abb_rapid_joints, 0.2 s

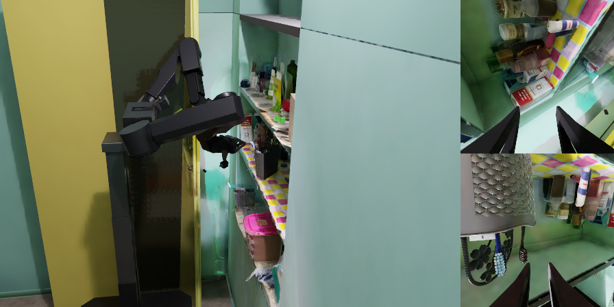R joints 71 165 -57 -128 25 58 62, 429 2 154, 86 48 -16, -50 87 -5, 20. L joints -42 -160 33 135 73 44 -69, 407 203 196, 69 44 -57, -56 -17 -81, 41. Camera 128 -1757 758, 13 93 -34, 99 -14 0
T_ROB_R: MoveAbsJ [71.0,164.9,-56.7,-127.8,24.8,57.9,61.8], vmax, fine, tool0;
T_ROB_R: g_MoveTo 20.1;
T_ROB_L: MoveAbsJ [-41.5,-159.8,32.5,134.9,72.9,44.0,-69.1], vmax, fine, tool0;
T_ROB_L: g_MoveTo 40.7;

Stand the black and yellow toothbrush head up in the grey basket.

T_ROB_R: MoveAbsJ [70.8,164.6,-56.6,-128.1,24.9,58.0,62.1], vmax, fine, tool0;
T_ROB_R: g_MoveTo 21.3;
T_ROB_L: g_MoveTo 40.8;
